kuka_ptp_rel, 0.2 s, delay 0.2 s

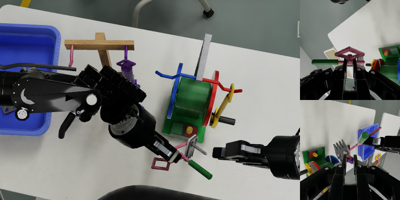R joints 78 -60 -4 111 -27 34 -10, 263 -69 329, 0 75 -66, -10 66 74, 17. L joints -89 40 -1 -115 33 -33 23, 239 25 311, -8 -61 -79, 45 69 -57, 14. Camera 78 32 1034, 35 9 -93, 25 -97 0

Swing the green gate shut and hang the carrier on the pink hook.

R: PTP_REL {A1 -1.55, A2 5.59, A3 0.05, A4 -3.29, A5 2.15, A6 -5.03, A7 -0.16}
R: GRIP(0.0)
L: PTP_REL {A1 3.18, A2 0.24, A3 1.00, A4 0.21, A5 -1.04, A6 2.58, A7 -0.99}
L: GRIP(0.0)
